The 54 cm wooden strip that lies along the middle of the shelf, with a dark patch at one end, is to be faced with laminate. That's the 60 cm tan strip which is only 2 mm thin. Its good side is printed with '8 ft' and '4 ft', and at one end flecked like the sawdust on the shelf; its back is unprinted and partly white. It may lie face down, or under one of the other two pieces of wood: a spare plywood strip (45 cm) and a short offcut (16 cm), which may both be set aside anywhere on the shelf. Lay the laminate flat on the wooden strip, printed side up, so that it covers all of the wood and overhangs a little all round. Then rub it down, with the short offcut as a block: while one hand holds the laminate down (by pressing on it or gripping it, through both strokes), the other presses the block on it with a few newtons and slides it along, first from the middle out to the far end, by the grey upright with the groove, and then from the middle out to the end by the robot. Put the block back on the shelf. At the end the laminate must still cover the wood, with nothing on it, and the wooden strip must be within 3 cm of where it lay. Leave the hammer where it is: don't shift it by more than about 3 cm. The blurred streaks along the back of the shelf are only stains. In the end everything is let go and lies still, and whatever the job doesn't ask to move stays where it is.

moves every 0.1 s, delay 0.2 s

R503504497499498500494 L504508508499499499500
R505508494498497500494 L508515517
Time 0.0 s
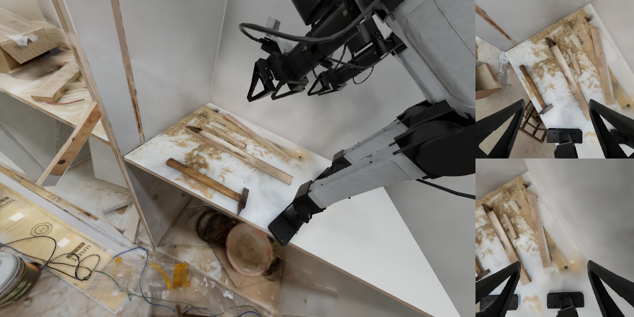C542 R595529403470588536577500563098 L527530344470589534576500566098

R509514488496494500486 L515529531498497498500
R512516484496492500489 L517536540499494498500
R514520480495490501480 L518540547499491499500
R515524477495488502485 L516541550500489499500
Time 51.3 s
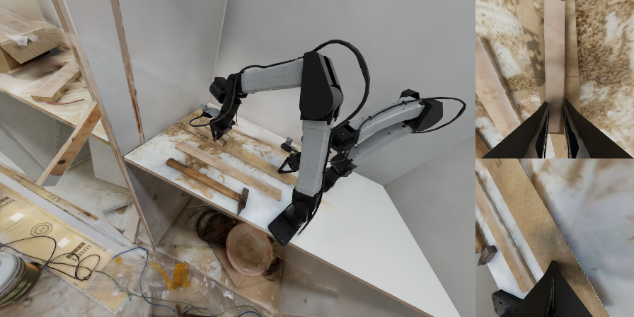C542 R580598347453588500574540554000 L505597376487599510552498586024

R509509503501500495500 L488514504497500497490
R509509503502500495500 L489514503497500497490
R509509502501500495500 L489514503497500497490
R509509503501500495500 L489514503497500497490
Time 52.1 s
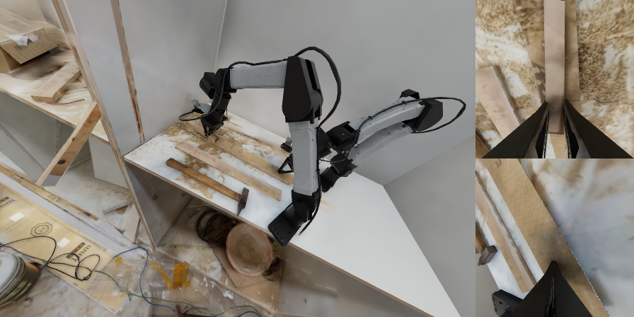C542 R580598347453588500574540554000 L496597380487599509551498586024

R509509503502500495500 L489515503496500497490
R509509503501500495500 L489516503496500497490
R509509503501500495500 L489516503497500497490
R509509503501500495500 L489516502497500497490
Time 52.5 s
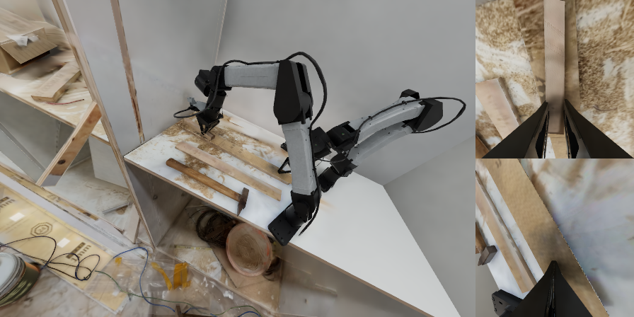C542 R580598347453588500574540554000 L491597382487599510551498586024

R509509503501500495500 L489516502497500496490
R509509503501500495500 L491516502496500496490
R509509502501500495500 L493517501496501496490
R509509502502500495500 L498517499496501496490
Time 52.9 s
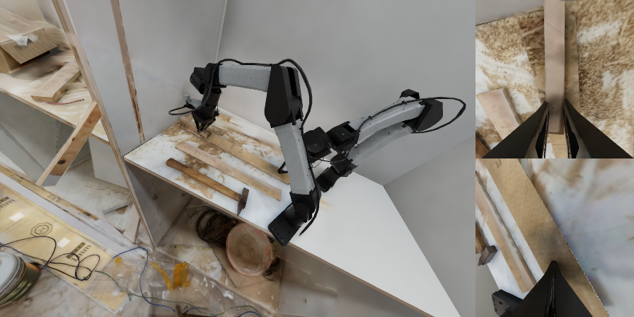C542 R580598347453588500574540554000 L486597384487599510551498586024

R509509502501500495500 L501517497496501496490
R509509503501500495500 L502506498498500497490
R509509503502500495500 L502496500499500498490
R509509503501500495500 L502489500
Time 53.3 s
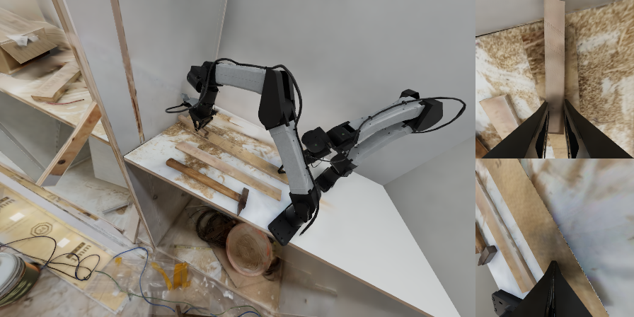C542 R580598347453588500574540554000 L484597385487599509552499586024

R509509503501501495500 L501484500
R509509503501500495500 L502491499
R509509503502500495500 L503499498
R509509503502500495500 L505508497497500497490
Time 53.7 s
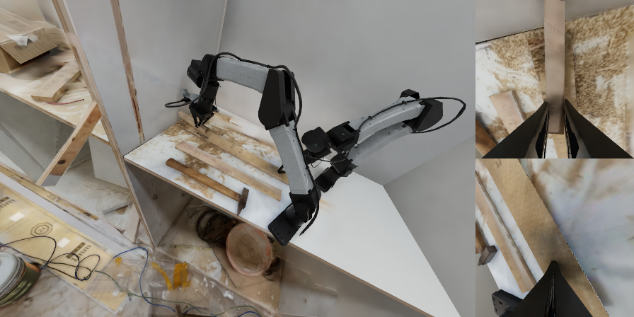C542 R580598347453588500574540554000 L484590385486598510552498586024

R509509503501500495500 L504509498498500497490
R509509503501500495500 L502508499
R509509503501500495500 L502508500
R509509503502500495500 L501508500
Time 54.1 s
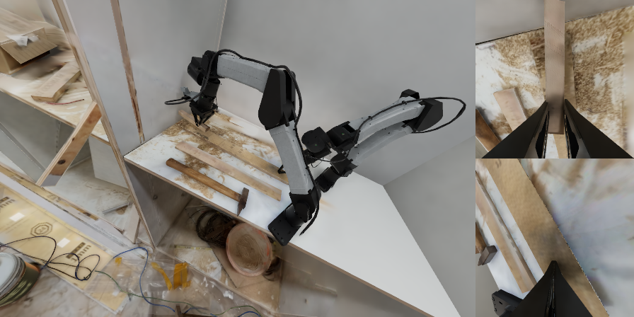C542 R580598347453588500574540554000 L485590384487599509552499586024

R509509503501500495500 L501508501
R509509503501500495500 L500506501
R509509503501500495500 L500503501
R509509503502500495500
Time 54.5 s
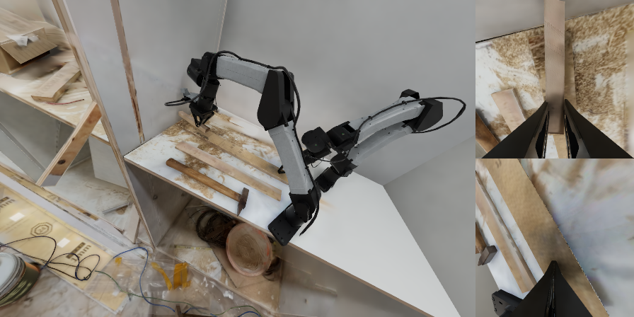C542 R580598347453588500574540554000 L485592384488599509552499586024

R509509503502500495500
R509509503501500495500
R507498503501500496500 L504496497
R505488503501501497500 L508493493
R503478503 L516490486500501501490
R499467503501500500500 L519479483501502502490
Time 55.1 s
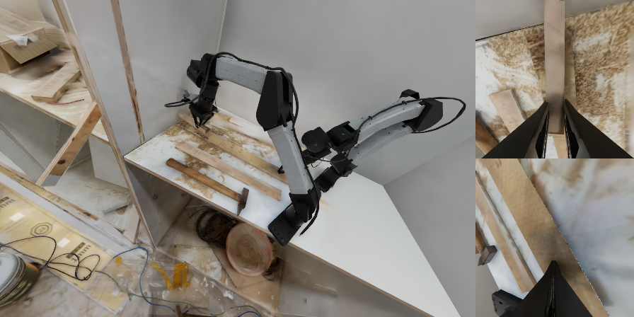C542 R580598347454589500574539554000 L485594384490599508552499586024

R495462512 L525472479503507504490
R495463521500500504500 L527473478504511505490
R498469541 L530479477504514505490
R500473553500497501500 L529483480505515505490
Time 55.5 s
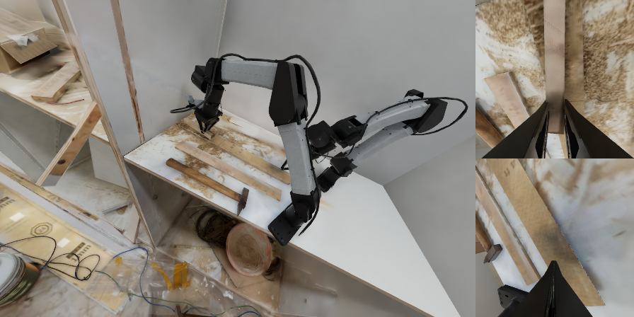C542 R580592349455589501576538553000 L493593377493600505554500584024

R491475556499492503500 L530487482505513505490
R481476551499486506500 L532490483504512505490
R462480541497478510500 L537491484504510505490
R447483535496473513500 L540492484504508505490
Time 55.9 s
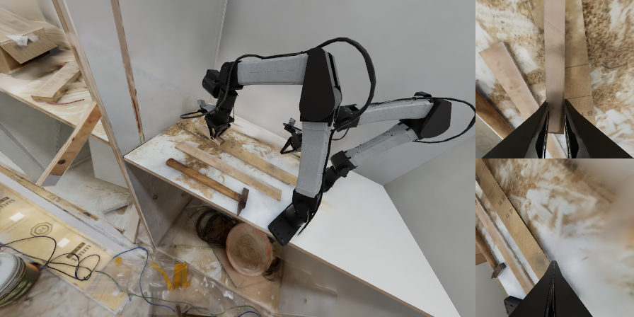C542 R580586369455589505579537548000 L505591368494600506563499577024

R429483527495468519500 L542494487504506504490
R417481523496466525500 L539495488504504504490
R411479520496465528500 L533497491504502504490
R410478520496466529500 L529498492504500503490
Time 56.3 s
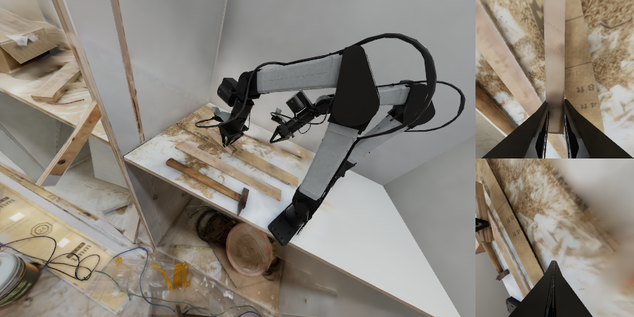C542 R567587383452587491569544558000 L518591360493600507569499573024

R411477521495466529500 L521499497503499503490
R415477521494467528500 L516501500503499503490
R418479517494467527500 L510501503503499503490
R422483512493468524500 L507501503502499503490
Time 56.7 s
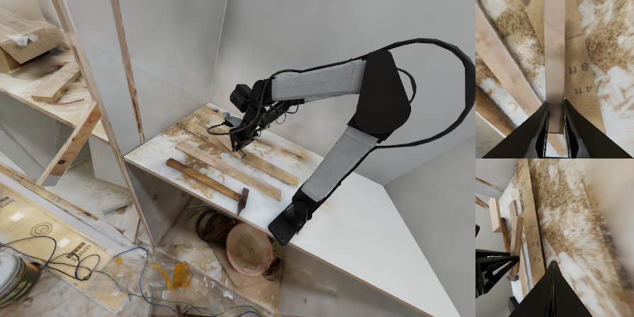C542 R539587392441575471540559571000 L527591358493599509570499571024

R432488496493472520500 L505500504502499503490
R441492482492477515500 L504500504502499503490
R455497463492484509500 L504502503502499502490
R459500450493488506500 L504503503
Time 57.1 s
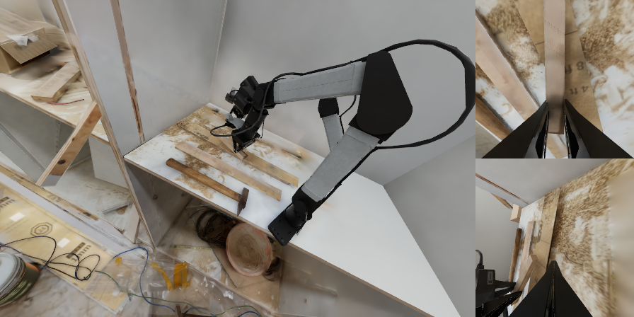C542 R512587400436561453508566575000 L529593359492599510570498571024

R471505453494492503500 L504504504
R475507467495495504500 L504505504
R481511484497498504500 L503507505
R484514495498500505500 L503509504
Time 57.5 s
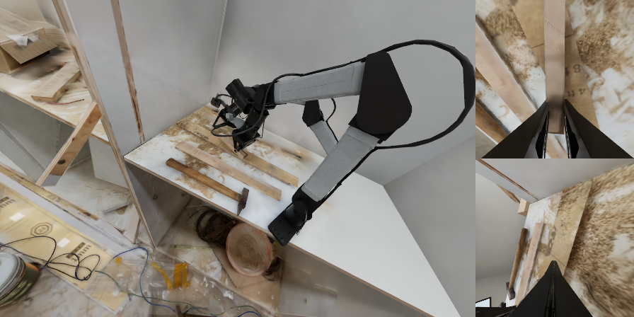C542 R501591386441558444497569573000 L530593361491599511570498572024

R488511500498500505500 L503509503
R490507501499500505500 L503506502
R494506501499500503500 L502503500
R497507500 L502503499
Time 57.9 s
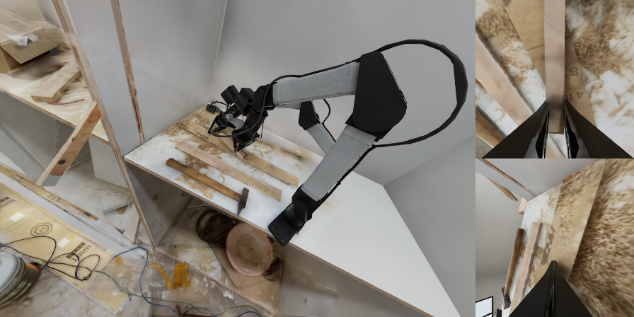C542 R497597383441557443497570572000 L530594362491599511570498572024

R499510499499500500500 L503503499
R501513499 L503503499
R502513499 L502502498
R502513499
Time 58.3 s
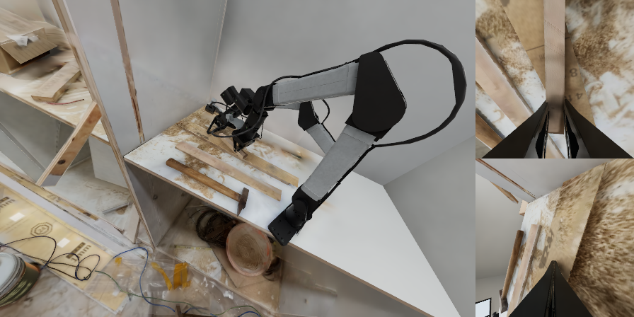C542 R496598384439555443496570572000 L530595362491599512570498572024

R503513499
R503513500499500497500 L499498499
R503513500499500497500 L499498500
R503513500499500497500
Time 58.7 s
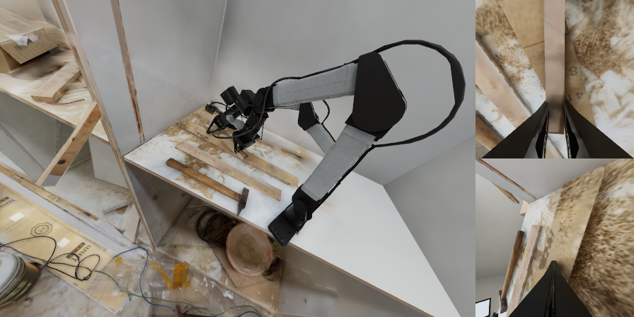C542 R496598384438554443495570572000 L531596362491599511570498572024

R503513500499500497500
R503512500499500497500
R503512499499500497500
R503511499499500497500
R503511499500500497500
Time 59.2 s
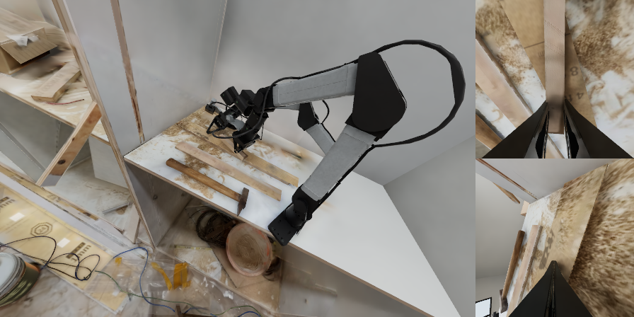C542 R496598384438553442494571571000 L530596362491599511569498572024

R503511499500500497500
R503511499501500497500
R503511499501501497500
R503511499501501497500
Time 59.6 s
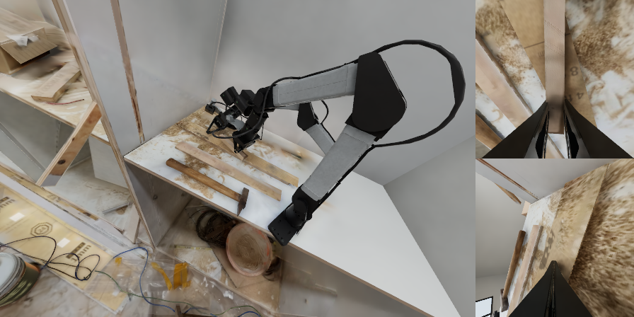C542 R496598384438552441494571570000 L530595362491599511569498572024

R503511499501501496500
R503511499501501496500
R503511499501501496500
R503511499501501496500
R503511499501501497500
R503510499501501497500
R503511499501501496500 L502501499
R503511499501501496500 L505502498
R503511499501501496500 L510505496
R503511499501501496500 L515510493
R503511499501501496500 L517513491
R503511499501501497500 L517513490
R503511499501501497500 L517512489498499499490
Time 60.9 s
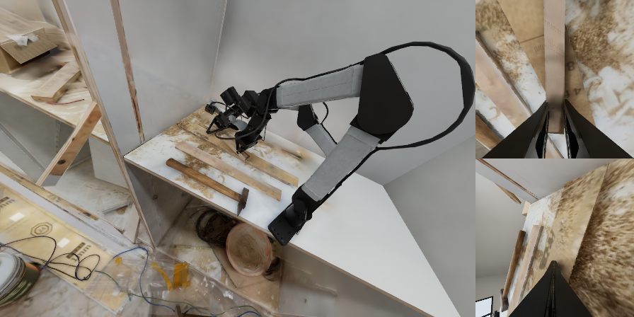C542 R496598384438552441494571570000 L533596361491599512570498572024

R503511499501501496500 L519512487497499498490
R503511499501501496500 L520512484496500497490
R503511499501501496500 L522514482495500496490
R503511499501501496500 L524514481495500495490
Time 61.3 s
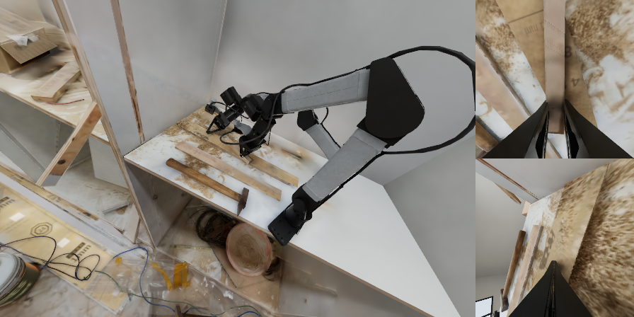C542 R496598384438552441494571570000 L538597360490599512570498572024

R503511499501501496500 L524514482495500495490
R503511499501501497500 L524513481494499495490
R502510499501501497500 L524514480494499495490
R502510500501501497500 L524513479494499495490
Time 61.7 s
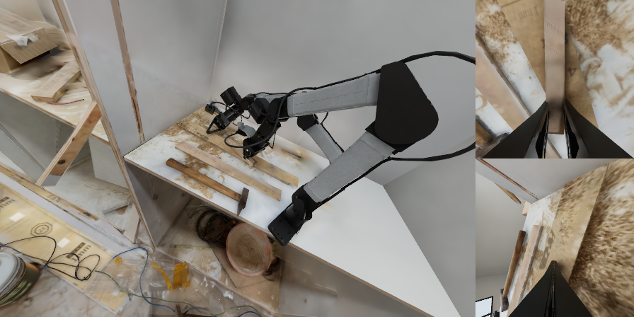C542 R496598384438552441494571570000 L542597358489599513570499571024

R503510499501501497500 L525513479494500495490
R503510499501501497500 L525513479494500495490
R503510499501501497500 L524513479494500495490
R503511499501501497500 L524513478493499495490
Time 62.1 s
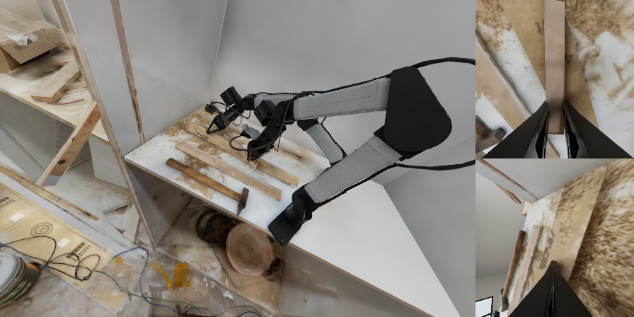C542 R496598384438552441494571570000 L546597356488598513570499571024

R503511499501501496500 L524513478493499495490
R503511499501501496500 L524513478493499495490
R503510499501501497500 L524513477493499495490
R502510500501501497500 L524513477493499495490
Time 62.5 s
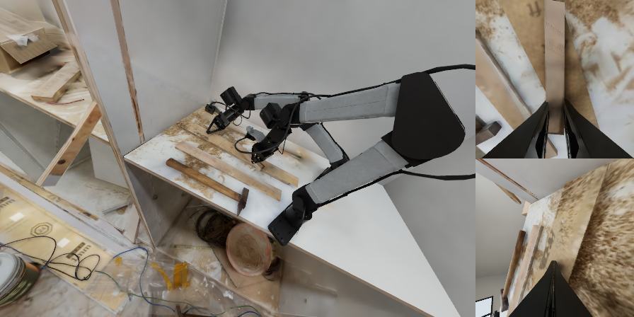C542 R496598384438552441493571570000 L550597354488598514570499571024

R502510500501501497500 L524513477493499495490
R503510500501501497500 L524513477493499495490
R502510500501501497500 L523513476493499495490
R502510500501501497500 L523513476493499495490
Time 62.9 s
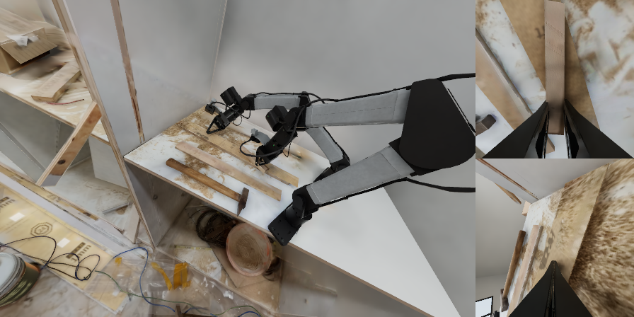C542 R496598384438552441493571570000 L555597352488598514570499571024

R502510500501501497500 L523513476492499495490
R502510500501501497500 L523513476492499495490
R502510500501501497500 L523513476492499495490
R502509499501501497500 L523513476492499495490
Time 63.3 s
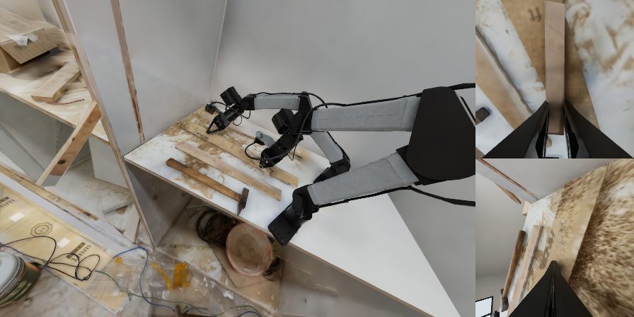C542 R496598384438552441493571570000 L560597350488598515570498571024

R502510500501501497500 L523512476492499495490
R502510500501501497500 L522512476492499496490
R502510500501501497500 L522512476492499496490
R502510500501501497500 L521512476492499496490
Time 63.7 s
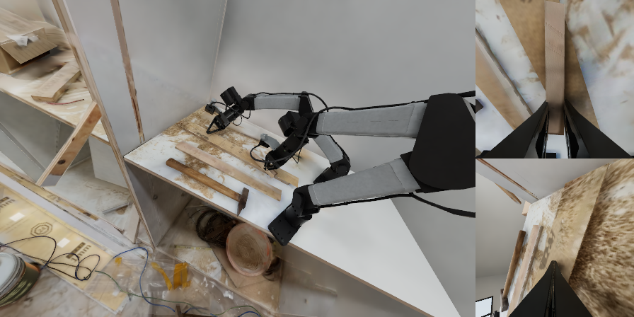C542 R496598384438552441493571570000 L564597348488598515571498571024

R502510500501501497500 L520512476492498496490
R502510500501501497500 L520512476492498496490
R502510500501501497500 L520512476492498496490
R502510500501501497500 L519512476492498496490
